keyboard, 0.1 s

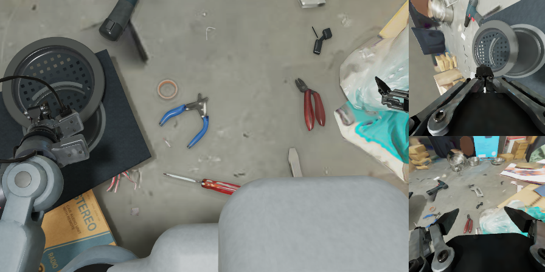R 407 1008 379, -24 59 77, 96 1 29, 101. L -340 1042 318, -20 70 69, 20 72 -67, 0. Camera 1373, 0 97 23, 100 0 0

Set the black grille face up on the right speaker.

-
